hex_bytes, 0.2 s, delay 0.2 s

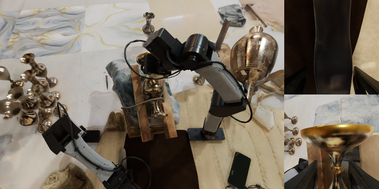R 20 489 380, -44 77 45, 89 40 19, 45. L -97 856 -12, 1 100 -1, -100 1 -6, 64. Camera 886, -1 88 47, 100 1 0

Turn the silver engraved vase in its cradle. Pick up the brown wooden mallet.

8027FD7F98088028008CF8027FD8068008008005AF
